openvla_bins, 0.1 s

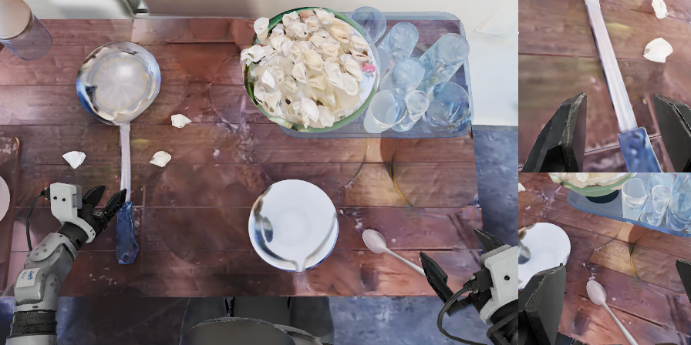R 269 104 612, -33 -62 71, 92 -37 10, 80. L -281 36 840, 37 -65 67, 91 11 -40, 49. Camera 865, 0 -19 -98

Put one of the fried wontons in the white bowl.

128 128 128 128 128 128 255 128 127 125 130 119 134 180
